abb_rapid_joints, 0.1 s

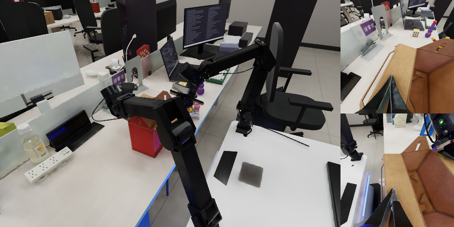R joints 33 80 61 -27 -38 -36, 266 -24 186, 13 81 -57, 99 -15 1, 0. L joints -19 115 97 -21 42 31, 474 24 182, 31 -81 -49, -93 -36 0, 0. Camera -26 613 688, 37 -72 -59, -89 -46 0
T_ROB_R: MoveAbsJ [32.7,79.6,60.9,-26.7,-37.6,-36.1], vmax, fine, tool0;
T_ROB_R: g_MoveTo 0.0;
T_ROB_L: MoveAbsJ [-19.5,114.9,97.4,-21.4,41.9,31.0], vmax, fine, tool0;
T_ROB_L: g_MoveTo 0.0;

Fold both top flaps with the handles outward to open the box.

T_ROB_R: MoveAbsJ [32.7,79.8,60.5,-26.7,-37.7,-35.9], vmax, fine, tool0;
T_ROB_L: MoveAbsJ [-19.4,114.8,97.2,-21.3,41.2,31.2], vmax, fine, tool0;
